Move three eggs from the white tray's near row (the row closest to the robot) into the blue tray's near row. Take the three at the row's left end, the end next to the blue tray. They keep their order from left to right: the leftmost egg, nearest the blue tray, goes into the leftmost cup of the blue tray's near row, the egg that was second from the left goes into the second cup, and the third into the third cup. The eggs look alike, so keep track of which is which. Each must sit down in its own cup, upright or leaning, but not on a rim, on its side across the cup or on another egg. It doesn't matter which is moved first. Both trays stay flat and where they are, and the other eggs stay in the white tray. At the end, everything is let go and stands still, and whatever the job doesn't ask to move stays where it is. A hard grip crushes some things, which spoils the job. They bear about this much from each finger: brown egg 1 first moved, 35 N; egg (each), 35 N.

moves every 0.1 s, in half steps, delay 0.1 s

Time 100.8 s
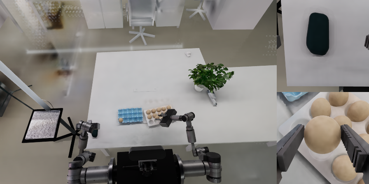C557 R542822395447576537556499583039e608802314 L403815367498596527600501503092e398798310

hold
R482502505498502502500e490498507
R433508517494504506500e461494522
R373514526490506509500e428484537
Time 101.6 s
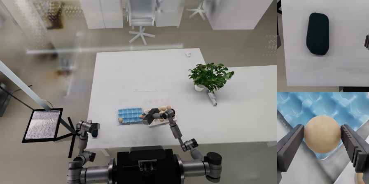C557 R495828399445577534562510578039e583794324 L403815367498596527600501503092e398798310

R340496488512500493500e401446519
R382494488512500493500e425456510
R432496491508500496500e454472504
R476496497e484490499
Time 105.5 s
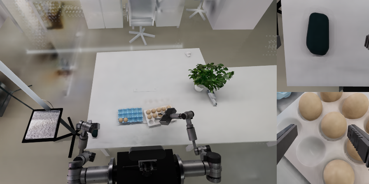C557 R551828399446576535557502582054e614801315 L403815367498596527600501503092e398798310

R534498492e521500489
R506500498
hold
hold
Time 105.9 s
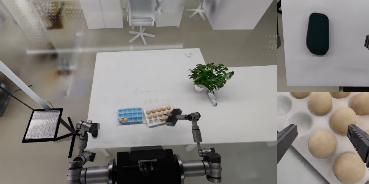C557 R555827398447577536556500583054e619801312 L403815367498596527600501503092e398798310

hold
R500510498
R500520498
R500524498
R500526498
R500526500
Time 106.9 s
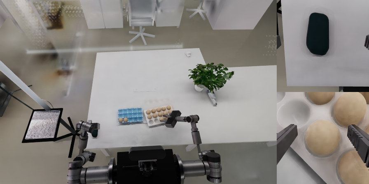C557 R555836398446576536556500583054e619803308 L403815367498596527600501503092e398798310

R500508500500500502495
R500504500500500500489
R500500500500500500489
R500500500500500500489
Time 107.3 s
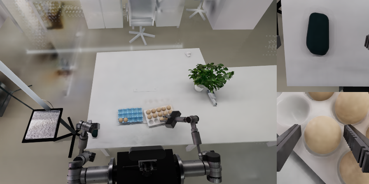C557 R555837397446576536556500583042e619803308 L403815367498596527600501503092e398798310

R500500500500500500489
R500500500500500500489
R500500500500500500489
R500500500500500500495
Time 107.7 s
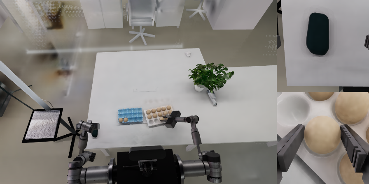C557 R555837397446576536556500583038e619803308 L403815367498596527600501503092e398798310

R500500498500500500495
R500458500500500500495
R500416500500500500505
R500394502
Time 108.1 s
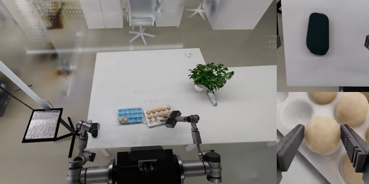C557 R555829397446576535556501583038e619801311 L403815367498596527600501503092e398798310

R500388502
R500436502
R502484502
hold
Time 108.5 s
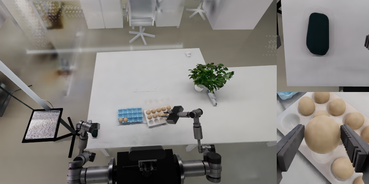C557 R555814397445576536555501583038e619798319 L403815367498596527600501503092e398798310

hold
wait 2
R480506505498502502500e488502503
R427522518494506504500e453502516
R361538525490508506500e411500526
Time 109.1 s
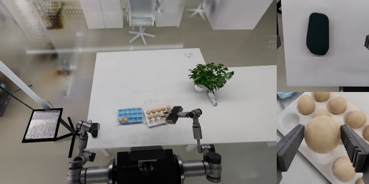C557 R549817399446576535558503582038e612798320 L403815367498596527600501503092e398798310

R307546523490508506500e380494530
R277542507496506502500e365484525
R278530491502502496500e363474517
R295516478508500494500e375468510
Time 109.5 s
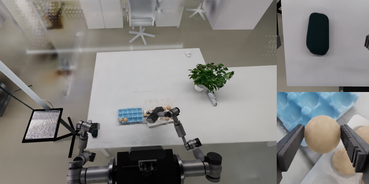C557 R504827401447577535562507578038e589795325 L403815367498596527600501503092e398798310

R339502476512498495500e404470501
R405496481510496496500e440480497
R464496492e478492499
R494500498
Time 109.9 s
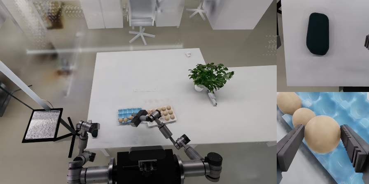C557 R481827397449576539561501579038e573791325 L403815367498596527600501503092e398798310

hold
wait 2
R500510500
R502522500500502500500
R502524500
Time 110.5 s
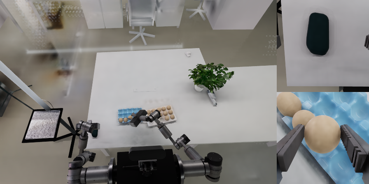C557 R481829398449576539562501579038e573791325 L403815367498596527600501503092e398798310

R500524500
R500526500
R500526498
R500520500
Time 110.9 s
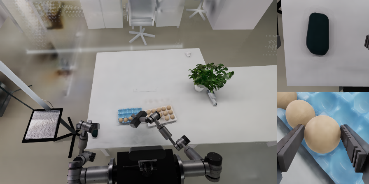C557 R481834398449576540562501578038e574792324 L403815367498596527600501503092e398798310

R500516500
R500510500
R500506498
R500502500500502500517
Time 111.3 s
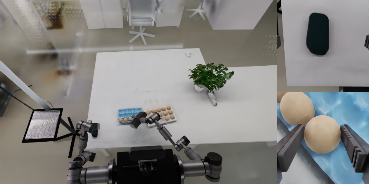C557 R481837398449576540562501578038e574793323 L403815367498596527600501503092e398798310

R500500500500502500517
R500484500500500500509
R500468500
R512452501
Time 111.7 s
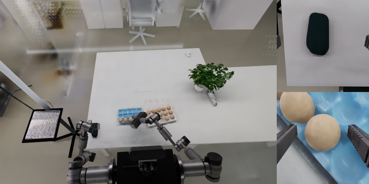C557 R482835397450577540563501578055e574793323 L403815367498596527600501503092e398798310

R524440501
R516464503
R504492502
hold
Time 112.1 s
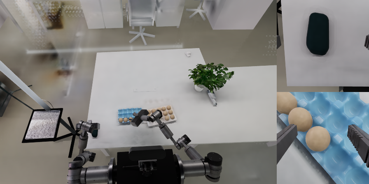C557 R484826398449576540563501578055e575792325 L403815367498596527600501503092e398798310

hold
hold
R512466491500500500526
R525432481500500500526
R533426476500500500527
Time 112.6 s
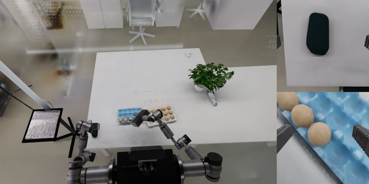C557 R487819395449577540562501578078e576791326 L403815367498596527600501503092e398798310

R537430472500500500514
R521462485500500500505
R504494498
hold
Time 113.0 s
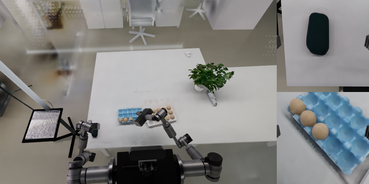C557 R491810392449576540562501578092e577791328 L403815367498596527600501503092e398798310

hold
hold
hold
hold
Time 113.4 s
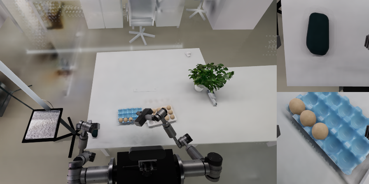C557 R492810392449576540562501578092e577791328 L403815367498596527600501503092e398798310

hold
hold
hold
hold
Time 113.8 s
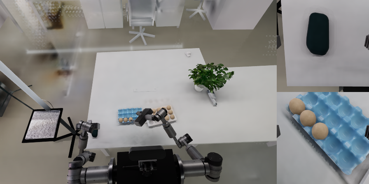C557 R492810392449576540562501578092e577791328 L403815367498596527600501503092e398798310

hold
hold
hold
hold
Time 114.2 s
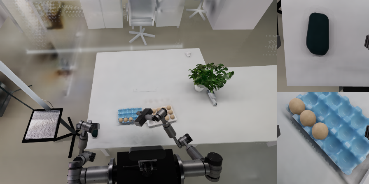C557 R492810392449576540562501578092e577791328 L403815367498596527600501503092e398798310

done
